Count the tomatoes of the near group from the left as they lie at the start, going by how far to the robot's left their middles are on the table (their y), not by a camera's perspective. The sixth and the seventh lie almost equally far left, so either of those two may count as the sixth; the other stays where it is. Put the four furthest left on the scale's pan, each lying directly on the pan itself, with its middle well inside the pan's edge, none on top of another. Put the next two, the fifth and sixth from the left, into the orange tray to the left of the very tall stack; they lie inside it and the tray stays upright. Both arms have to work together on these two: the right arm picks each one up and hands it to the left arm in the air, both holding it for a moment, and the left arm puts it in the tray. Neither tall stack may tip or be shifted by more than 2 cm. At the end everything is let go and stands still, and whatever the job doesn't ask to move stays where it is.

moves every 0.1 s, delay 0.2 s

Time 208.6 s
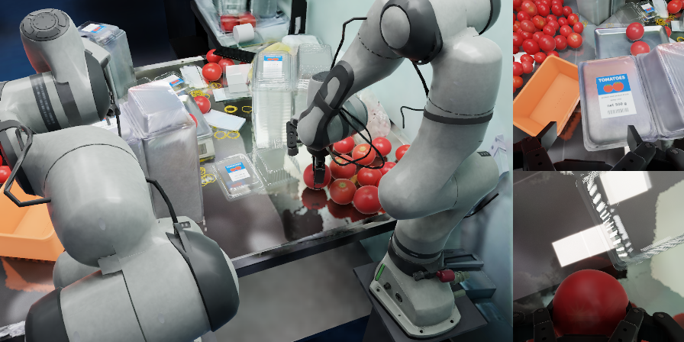C542 R543737507500600501504499600071e580584441 L407653458485587547596501529088e467608319

R499448497
R500471499
R499491500
R500505499
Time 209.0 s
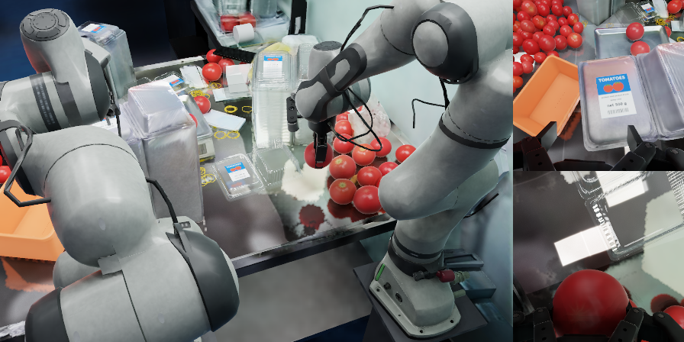C542 R542719507500600501504499600071e586580425 L407653458485587547596501529088e467608319

R499502500
R499497500
R500498500
hold
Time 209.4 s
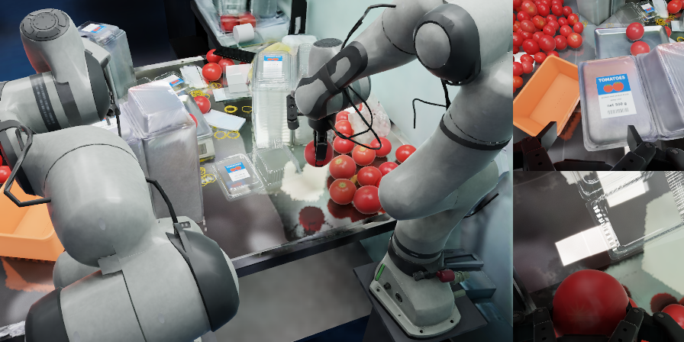C542 R542719507500600500504500600071e586580424 L407653458485587547596501529088e467608319

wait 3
R484485503500503502490
R469471506500505503490
R457459507500506504490
R458460507500507504490
